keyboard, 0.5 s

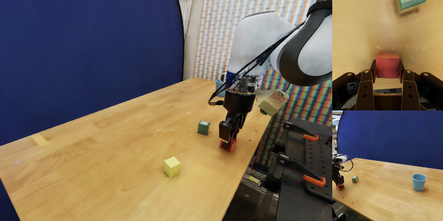R 201 304 429, 0 100 -1, 68 1 73, 39. Camera 327, 1 42 91, 100 -3 0

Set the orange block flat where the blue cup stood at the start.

> a26 r62 w46 q3 x39
